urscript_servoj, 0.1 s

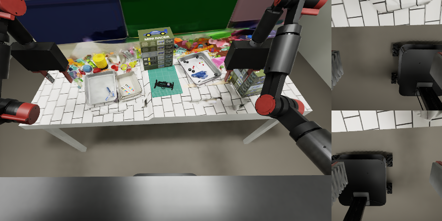R joints 166 -98 -74 -59 -24 131 -13, 549 -302 349, 0 0 -100, 0 -100 0, 70. L joints -144 -77 108 -83 -29 129 -21, 548 440 346, 2 0 -100, 0 -100 0, 70. Torso joints 650. Base. Head 0 58. Camera 109 -1 792, 53 -1 -85, -1 -100 0
servoj([2.8924, -1.7071, -1.2834, -1.0211, -0.4169, 2.2828, -0.2250]) # right
rq_move(0) # right
servoj([-2.5075, -1.3486, 1.8901, -1.4433, -0.5079, 2.2536, -0.3631]) # left
rq_move(0) # left
set_torso([0.650])
set_base([0.000, 0.000, 0.0000])
set_head([-0.0002, 1.0104])

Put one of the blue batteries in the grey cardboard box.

set_base([0.010, -0.002, 0.0000])
set_head([-0.0002, 1.0091])
